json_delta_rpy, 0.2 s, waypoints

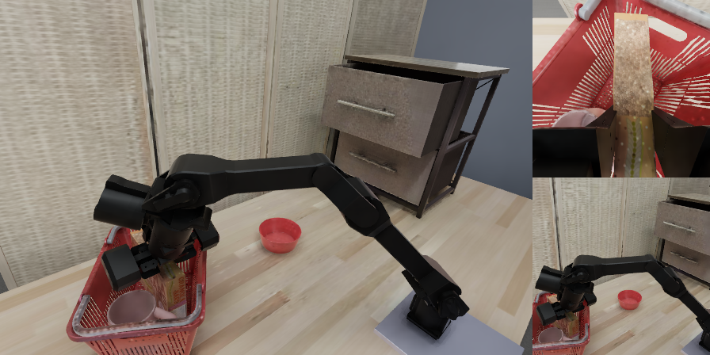R 353 409 131, 50 3 -86, 4 -100 -1, 25. Camera -85 542 536, 67 -59 -45, -64 -77 6

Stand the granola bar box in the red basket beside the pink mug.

{"arm": {"position": {"x": 0.4, "y": 2.1, "z": -18.7}, "rotation": {"roll": -1.2, "pitch": 1.0, "yaw": -1.1}, "grip": 0.26}}
